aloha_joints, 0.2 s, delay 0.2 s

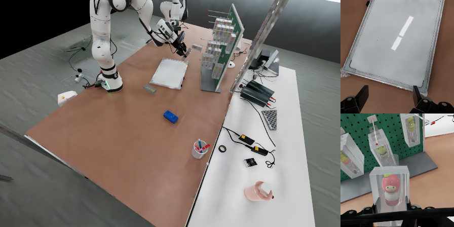R joints 41 16 11 -121 -92 152 130, 459 -22 215, 73 20 -65, 9 -98 -20, 46. L joints -69 -11 13 -162 10 172 -3, 245 137 176, 17 -33 -93, -88 -47 0, 75. Camera 851 -1152 876, -24 55 -80, 88 47 6
[-1.197, -0.194, 0.224, -2.821, 0.171, 3.005, -0.047, 0.84, 0.716, 0.286, 0.189, -2.105, -1.599, 2.653, 2.276, 0.51]

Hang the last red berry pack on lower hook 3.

[-1.197, -0.194, 0.224, -2.821, 0.171, 3.005, -0.047, 0.85, 0.740, 0.359, 0.145, -2.054, -2.054, 2.601, 2.425, 0.06]
